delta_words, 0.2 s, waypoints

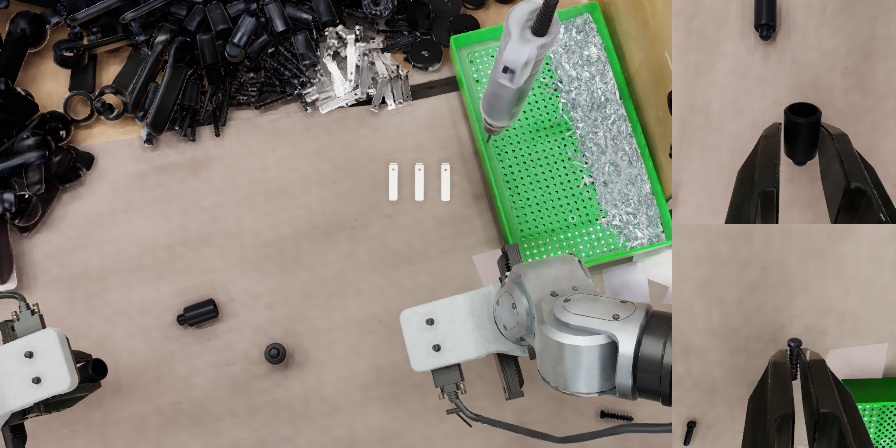R 86 800 86, -15 99 -3, -19 0 98, 4. L -265 791 51, 55 81 20, 32 2 -95, 19. Camera 852, -6 97 22, 100 6 0

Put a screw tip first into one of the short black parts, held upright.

R left 12 up 18 away 9 cw 6 tipleft 10 close 4 L right 12 up 4 away 5 tipaway 1 ccw 3 tipright 7 close 19
